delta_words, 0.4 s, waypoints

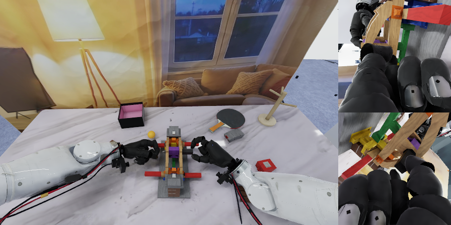R 84 496 299, -97 26 2, -2 2 -100, 23, tips -54 -114 190, -43 -145 199, -50 -116 104, -25 -109 113, -14 -106 107. L -52 510 301, 97 -8 -21, 20 73 65, 0, tips -9 132 200, -4 126 193, -23 116 122, -2 109 119, 11 106 112. Camera 619, -1 69 72, 100 2 0

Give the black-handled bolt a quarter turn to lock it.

R left 10 down 3 away 1 tipaway 0 open 3t500500500i500500500m500500500l500500500 L right 0t499500500i500500500l500500500
